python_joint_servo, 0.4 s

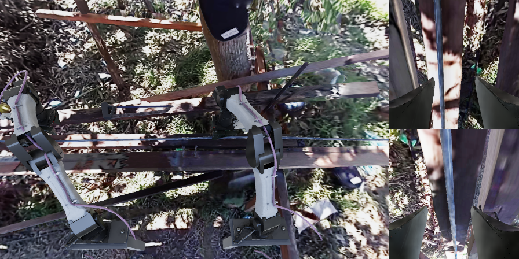R joints 17 127 111 -77 1 109, 402 -154 830, -5 -2 -100, -100 4 5, 55. L joints 32 141 138 -77 -12 -60, 423 575 845, 4 27 -96, 100 4 6, 52. Camera -96 -25 1648, 53 -4 -84, -2 -100 3
right.servo_j([0.292, 2.223, 1.940, -1.344, 0.009, 1.903])
right.gripper.move(0.055)
left.servo_j([0.550, 2.456, 2.406, -1.340, -0.209, -1.050])
left.gripper.move(0.052)

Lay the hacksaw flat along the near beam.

right.servo_j([0.276, 2.130, 1.943, -1.404, 0.029, 1.872])
right.gripper.move(0.087)
left.servo_j([0.475, 2.450, 2.328, -1.349, -0.189, -1.118])
left.gripper.move(0.069)
